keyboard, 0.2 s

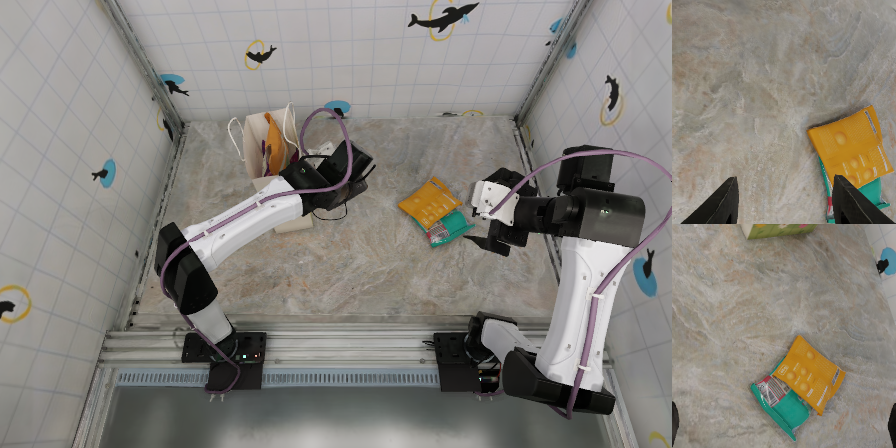R 240 595 354, -52 69 49, 26 -42 87, 96. L 5 707 501, 22 76 62, 84 -47 27, 43. Camera 943, -3 87 49, 100 3 0

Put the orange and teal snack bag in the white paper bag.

L> d20 f21 s1 l4
